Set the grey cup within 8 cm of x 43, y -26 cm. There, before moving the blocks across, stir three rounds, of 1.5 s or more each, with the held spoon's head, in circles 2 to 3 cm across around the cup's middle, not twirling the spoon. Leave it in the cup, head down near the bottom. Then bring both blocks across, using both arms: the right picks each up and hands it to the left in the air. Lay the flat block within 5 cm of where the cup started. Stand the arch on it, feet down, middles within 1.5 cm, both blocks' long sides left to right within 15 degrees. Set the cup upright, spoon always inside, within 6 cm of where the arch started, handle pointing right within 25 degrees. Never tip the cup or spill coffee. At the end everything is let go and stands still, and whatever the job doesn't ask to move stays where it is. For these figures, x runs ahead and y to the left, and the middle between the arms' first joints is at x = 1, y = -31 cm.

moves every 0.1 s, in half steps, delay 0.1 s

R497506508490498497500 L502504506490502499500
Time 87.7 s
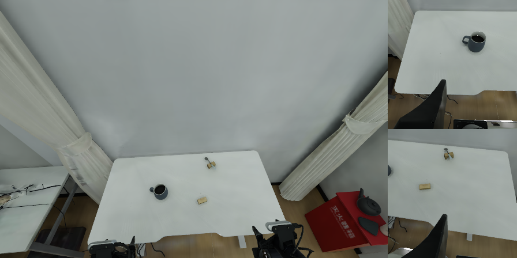C547 R571690293482566573597500524100 L424689278492564576600500510100

R495512516480496497500 L503510512480504497500
R490522531466492494500 L504516522468504496500
R487524543461490491500 L506518528460504493500
R484530559459488487500 L508518535456504493500
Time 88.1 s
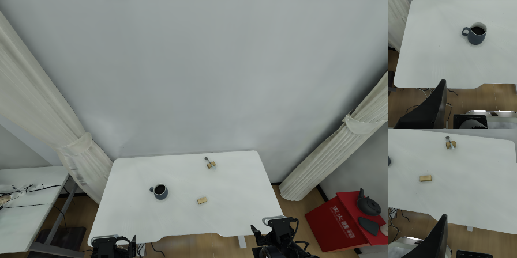C547 R570693295481575563596501527100 L424691280494574567600500509100

R481534569459488485500 L509518539456504493500
R488524553475492488500 L508510531472502496500
R488526557483494489500 L508508529478502496500
R485530563487494487500 L510508531480500497500
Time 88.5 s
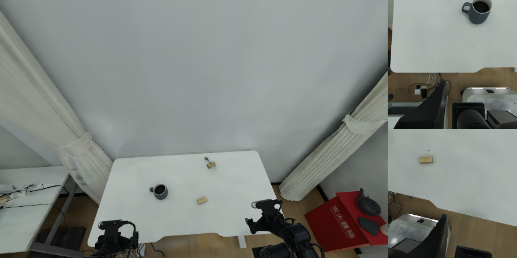C547 R567699303483588544595502533100 L424695284497587548600500507100

R482538577485492485500 L512512535476500496500
R486526559491494489500 L506506528484496497500
R486526561499494492489 L502508532484496499500
R483532567501494492489 L505512536480498497500
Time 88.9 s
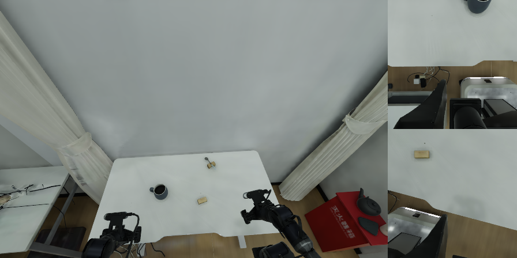C547 R565704312487593536593499536098 L425697287498593537600499507100

R480540579503492492494 L509516543476498496500
R483528565502494494500 L510512535482498497500
R483528565506494494489 L511516539482496497500
R481534569508494495489 L513522545480494495500
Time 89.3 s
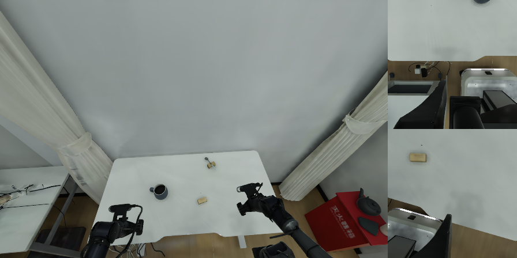C547 R562711322490593534592496539087 L426700292498597524600500508100

R478540579512494497494 L516528555476492494500
R481530565510494499500 L515520545482494495500
R481530565512494499489 L514526551484490497500
R481534569514494501489 L518532559484488497500
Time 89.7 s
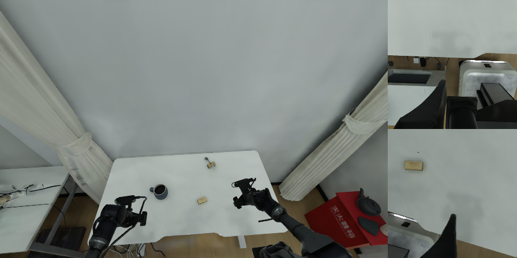C547 R559717331490592537591493541077 L427704298498599511599501511100

R478542579516494501494 L519538572482484497500
R481530565512494501500 L516532557488488497500
R481530567514496503489 L516534559492486497500
R481534569514496505489 L518536563494484498500
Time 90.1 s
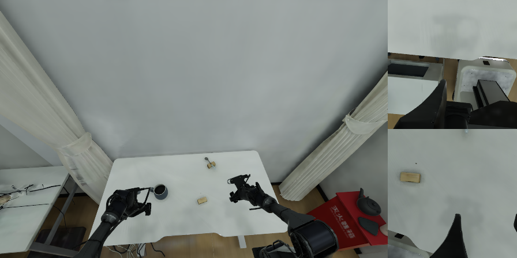C547 R556723341488590542589491544066 L428710307498600500598502518100

R478542579518496507494 L521544574492482497500
R483530563514496507500 L518534557494486498500
R483532565515496509489 L518534557498486498500
R481536569515496509489 L520538564500482498500
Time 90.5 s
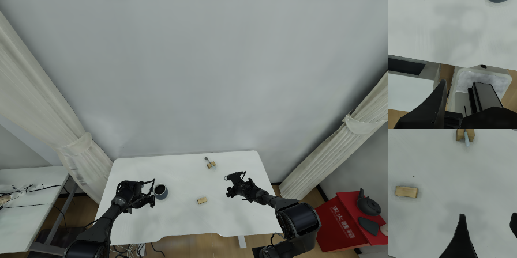C547 R553729351484586548589491545056 L430716316497600495597504525100

R478542579519496511494 L521546574500480498500
R483530563515496509500 L518536557500484498500
R485530563515498511489 L518536557502484498500
R483536569517498511489 L520540562502482498500
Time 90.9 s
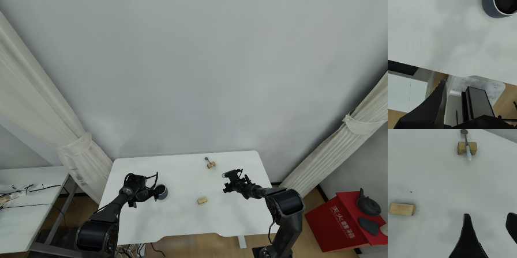C547 R549736360479581554588492547045 L431723325497600494594504533100

R479544577519496513494 L521548574504480496500
R484532559515496511500 L518536557504484496500
R486532561517496513495 L518538557504486496500
R481536565519496515495 L520542562504484498500
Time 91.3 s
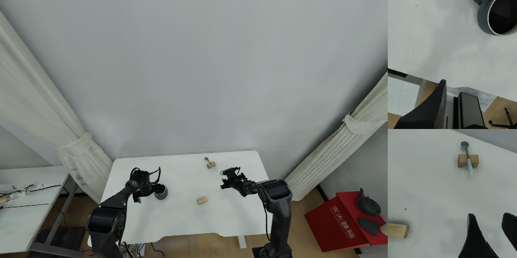C547 R546742370473575560588494548036 L433729335498600495591504541100

R479544575521496518500 L521550570506482498500
R484532557515496513500 L518538553504484498500
R484532557517496513500 L516540553506486496500
R482534559517496513500 L516542555506488496500
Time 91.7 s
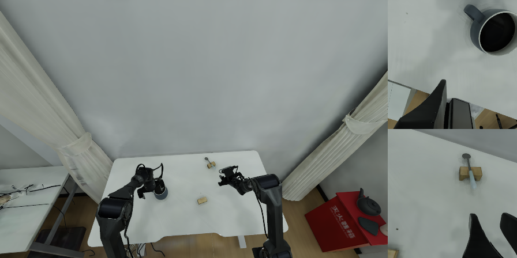C547 R543749380466567566587497549033 L435736343498600496588503548100

R482538559517496515500 L518546555506488496500
R484534551515496513500 L517540549504488496500
R489522535511498509500 L516528535504490498500
R492518529510498507500 L514524529502492498500
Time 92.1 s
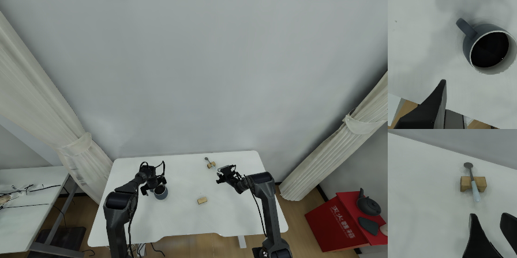C547 R539755388460560570586499550033 L436743351499600498585502553100

R494516526510498507500 L512524523502494498500
R494516524510498507500 L511524521502494498500
R497514520508498507500 L511520519502494498500
R497512520506498504500 L511518519
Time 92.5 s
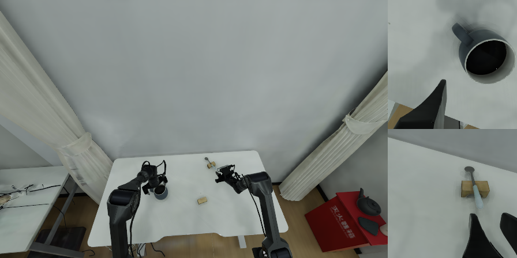C547 R538758391458555572586499551033 L437746354499600498583502555100

R497512518506498504500 L511516517
R497512518506500504500 L509516517
R497512516506500504500 L509516515502496498500
R499508512 L509512513
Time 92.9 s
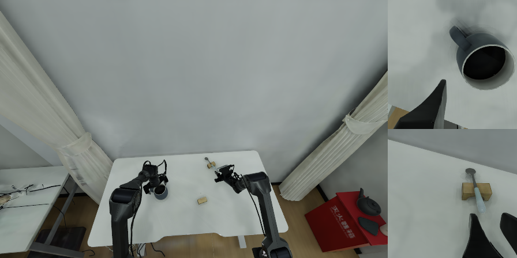C547 R537760394456553573586500552033 L437748355499600498583502556100

R501504508 L509508511
R502500506 L509504509
R502500506 L508504507
R504500506 L508504507
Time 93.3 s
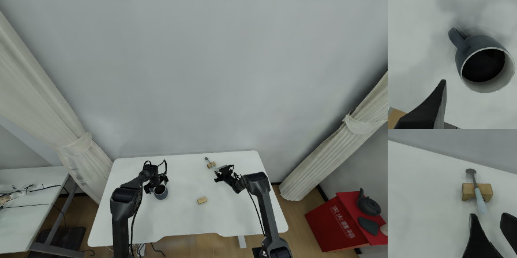C547 R537761394456552573586500552033 L437749356499600498582502557100

R504500504 L508504507
R504500504 L508502505
L506500502
hold
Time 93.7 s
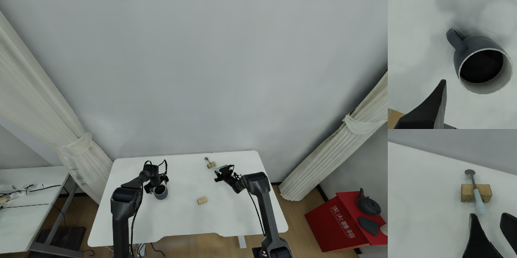C547 R537761395456551574586500551033 L438750357499600499582501557100

hold
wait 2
R495506512 L502512504
R490510523502500500500 L504524506500502500500
R486520533 L504540506500504500500
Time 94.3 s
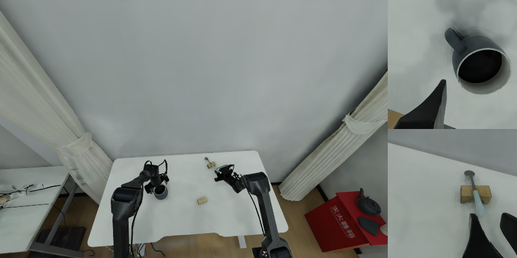C547 R537761396456550574586500551033 L438751357500600499582501558100

R479530535500498500500 L504550504500506500500
R476536534 L502552504500506500500
R474538532498498500500 L502548504500506500500
R476530522 L500536502
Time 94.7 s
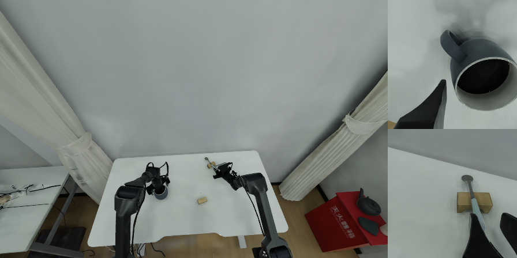C547 R535765403455548575586500551033 L439759358500600499582501557100

R479524515 L500526502
R486516505 L500514502
R490510501 L498506502
R492506497 L498502500
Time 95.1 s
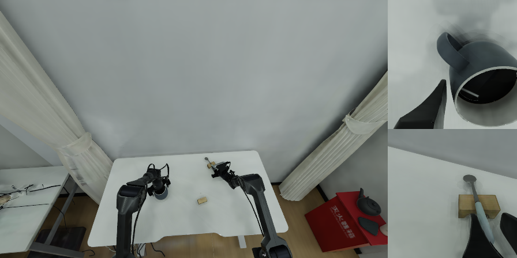C547 R533768406455548575586500551033 L439763358500600499583501556100

R492504495
R492504495
R492504495
R494504496498500498467 L498500500500502500473
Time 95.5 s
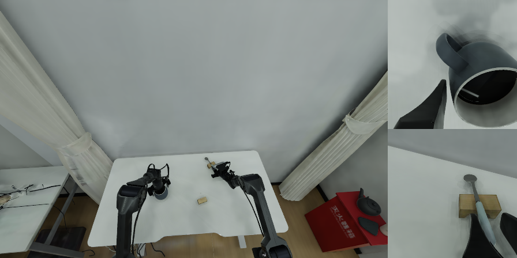C547 R533768406455549575586500551033 L439763358500600499583501556100

R496502498500500500467 L498500500500502500473
R498500500500500500482 L498500500500500500484
R502500500500500500491 L500500500500500500485
R502500500500500500491 L500500500500500500485
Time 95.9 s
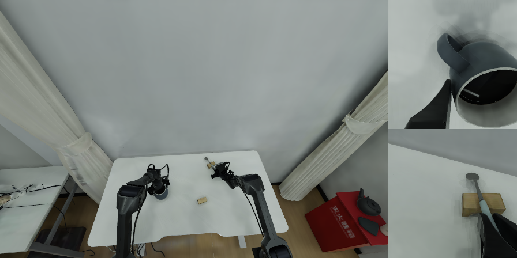C547 R532769406455549574585500552010 L439763358500600499583501555088

R502500500500500500491 L500500500500500500485
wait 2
R500476500 L500482500
R500454500 L500466500
R500436500 L500450498
R500420504 L500434502
R498440504 L500438502
R498464502 L501442508
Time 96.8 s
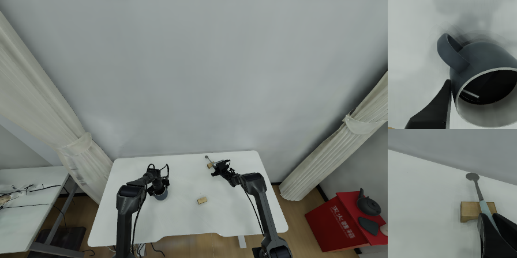C547 R532761406455550574586500552010 L438762356499600496584503555088

R498486498 L503446518508500499490
R500492496 L503450520508500499490
R500490498 L503450520508500499490
R500490502 L503458518508498499490
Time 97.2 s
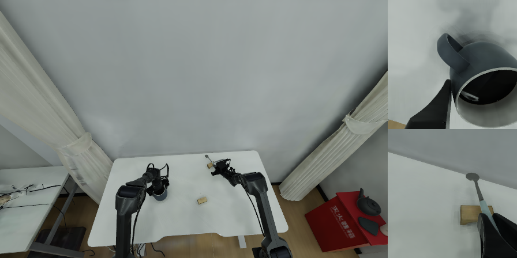C547 R532759406455550574586500552010 L438760355499600495584503555088

R498492502 L503472514506498498490
R498496502 L501486510
L502496506
hold
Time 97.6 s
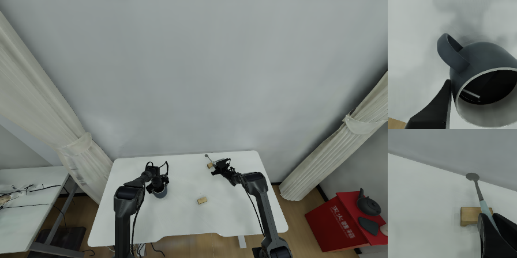C547 R532758406455549574585500552010 L439755358500600498584501555088

hold
hold
hold
R502494500498502500491 L504500500500506500490
R506490498496504500491 L510498501500510500490
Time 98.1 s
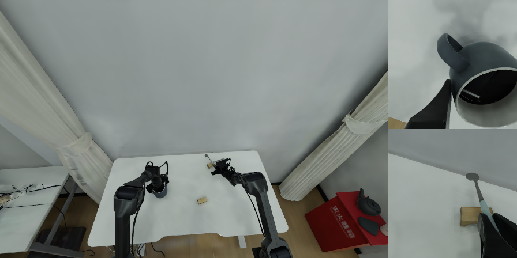C547 R532758406455550574585500552010 L439755358500600498583501555088

R508484497494508502491 L522496504500520500490
R511480493492510503491 L534494504500530502490
R513476491488514503491 L546494505500540502490
R511474489486514503491 L552496506500548502490
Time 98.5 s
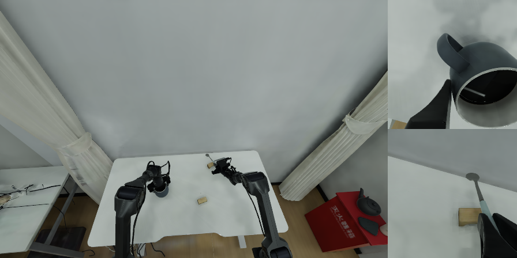C547 R533755405457552574587502549010 L442754359500600499588500547088

R511470487484516505491 L548502505500552502490
R511468483484518505491 L544504505500554502490
R509468481481518507491 L540506503500554502490
R508470478481518507491 L538506503500554504490
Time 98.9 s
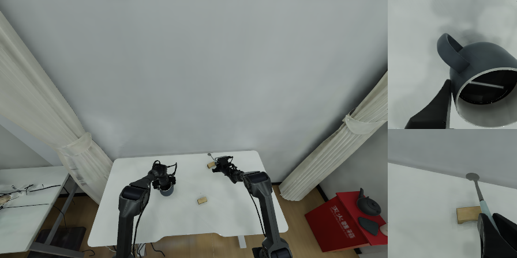C547 R535749403462557573591507541010 L450753360501600499598499521088

R506472476481518507491 L538506505500554504490
R504472474481518507491 L538506505500554504490
R502474474479520507491 L536504507502554504490
R502476472479520507491 L536504507502554502490
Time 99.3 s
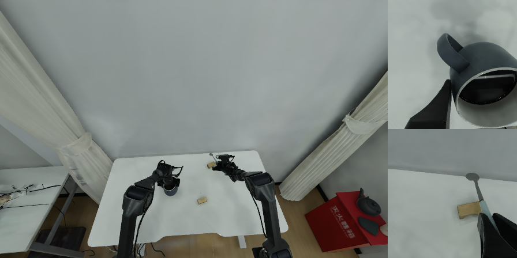C547 R536743400468562571594513532010 L457753360501600499600499493088

R500478472479518509491 L534504506502554504490
R498478472481518509491 L534504506502554504490
R496480472481518509491 L536506507502554504490
R492480471481516507491 L536506507502554504490
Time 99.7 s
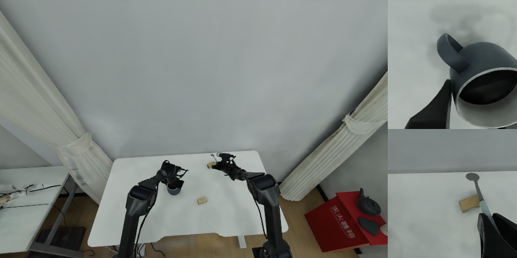C547 R536738396472568568596520520010 L463754361501600499594499466088

R492482471481518509491 L536506507502556504490
R492482471481518509491 L536506507502554502490
R492484471481518511491 L535506509502554502490
R490484473481516509491 L537506509502554502490
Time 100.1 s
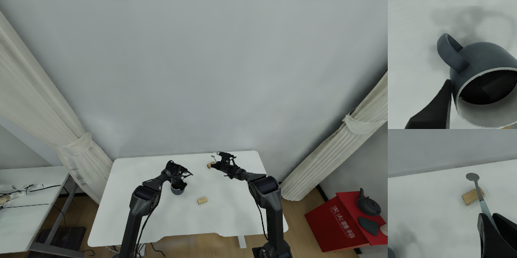C547 R534734392475573564596526508010 L469754362501600499580499440088

R488486473481516509491 L539506509502554504490
R488484475481516509491 L541506509502554504490
R485480479483518509491 L545508509502554502490
R485478483485516509491 L547510509504554502490
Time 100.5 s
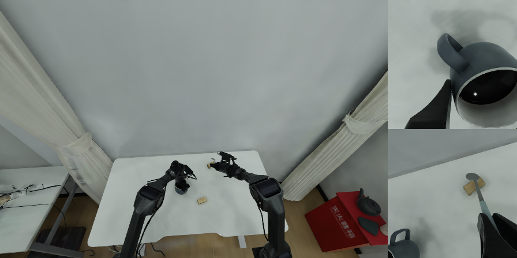C547 R533732388477578558595531496010 L475756363500600499560499420088

R485480483485516509491 L547514509504554502490
R487482485483514509491 L547516509504552502490
R485482485483516511491 L542520507502538502490
R485482483483516511491 L534524506502522502490
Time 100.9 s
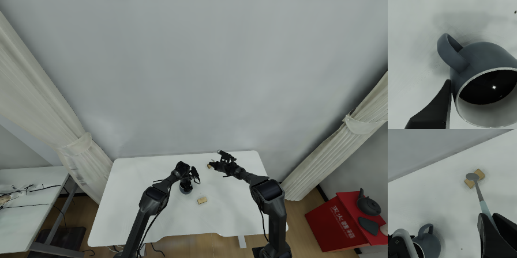C547 R531729385479582553593534485010 L483759365501600500536499407088

R483482483483516511491 L520522505502508502490
R483482485483516511491 L512520505
R483484487481516511491 L504514504
R483484485481516511491 L502510504
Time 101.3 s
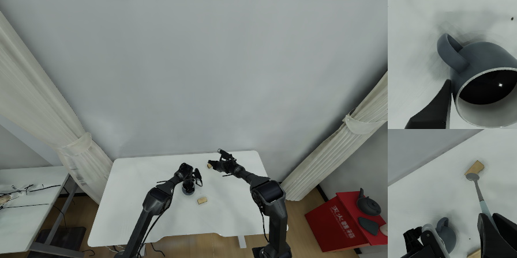C547 R529726382479585547589537474010 L486763365500600499530499405088

R483484485481516511491 L500508504
R483486485483516511491 L500508502
R483486487483516511491 L498508500500502502490
R483486487483516511491 L498510500
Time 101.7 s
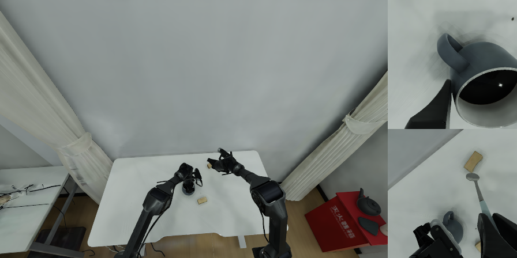C547 R527724380478589541584538462010 L486763365500600499530499405088

R483486489481516511491 L498510500500502502514
R481486489481516511491 L500512502502502502513
R481488487479514511491 L498512502502502502510
R483494487479514511491 L493528489496502504500
